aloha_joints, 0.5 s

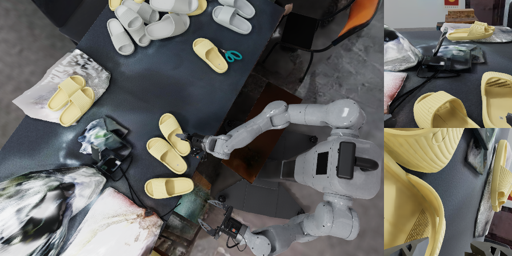R joints -46 -85 38 -71 -68 46 41, 660 -33 105, 89 -11 -43, 44 6 89, 31. L joints 95 -76 -120 -128 -4 48 -45, 461 291 225, 92 -29 -26, -30 -95 -2, 79. Camera 548 165 1355, 4 -19 -98, -98 -21 0
[1.665, -1.329, -2.089, -2.230, -0.070, 0.839, -0.788, 1.00, -0.794, -1.477, 0.670, -1.236, -1.195, 0.810, 0.718, 0.39]

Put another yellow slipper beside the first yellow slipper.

[1.665, -1.329, -2.089, -2.230, -0.070, 0.839, -0.788, 1.00, -0.791, -1.506, 0.690, -1.167, -1.181, 0.781, 0.670, 0.40]
